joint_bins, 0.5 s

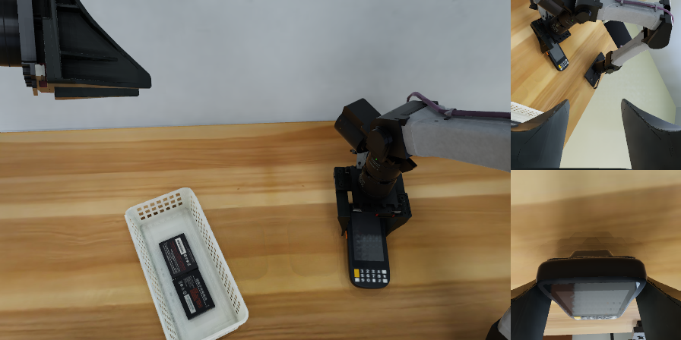R joints 28 108 68 -52 -1 34, 248 -175 22, -4 0 -100, -11 -99 1, 75. L joints -2 83 113 -77 66 -7, 234 162 433, 23 -92 -31, -54 -38 75, 51. Camera -64 74 723, 54 -7 -84, -7 -100 3

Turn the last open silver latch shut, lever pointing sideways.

128 129 129 127 128 129 99 128 128 128 128 128 128 152
